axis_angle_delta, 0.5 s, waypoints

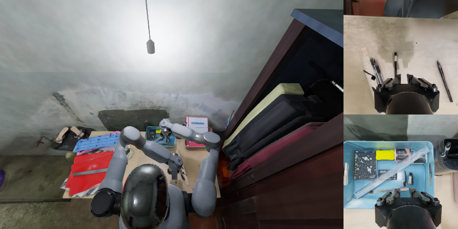R 552 -31 99, 17 1 -99, 0 -100 -1, 24. L 243 -98 36, 0 1 -100, -4 100 1, 17. Camera -62 -65 1238, 62 -2 -79, 0 -100 2

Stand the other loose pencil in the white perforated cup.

right position: 0.0 0.0 0.2; rotation: -0.56 -0.70 -0.45 0.3; gripper: 2.5
left position: -0.2 -1.0 -0.4; rotation: -0.44 0.11 0.89 0.2; gripper: 1.8
